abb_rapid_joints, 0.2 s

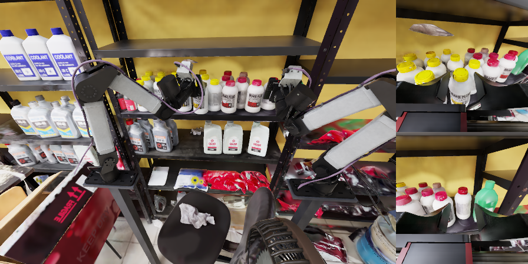R joints 44 71 21 77 48 -19, 318 -276 155, 95 -11 30, -11 -99 -3, 63. L joints -53 97 48 66 -28 7, 357 68 158, 88 -39 27, -41 -91 3, 65. Camera -416 -8 443, 80 9 -59, 9 -100 -3
T_ROB_R: MoveAbsJ [44.3,71.4,21.0,77.0,47.9,-18.6], vmax, fine, tool0;
T_ROB_R: g_MoveTo 62.7;
T_ROB_L: MoveAbsJ [-52.8,96.7,48.2,66.3,-27.7,6.8], vmax, fine, tool0;
T_ROB_L: g_MoveTo 64.6;

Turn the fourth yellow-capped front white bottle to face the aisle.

T_ROB_R: MoveAbsJ [35.6,71.9,21.6,73.8,33.0,-12.3], vmax, fine, tool0;
T_ROB_R: g_MoveTo 63.7;
T_ROB_L: MoveAbsJ [-51.3,99.1,49.7,69.0,-24.3,7.9], vmax, fine, tool0;
T_ROB_L: g_MoveTo 65.0;
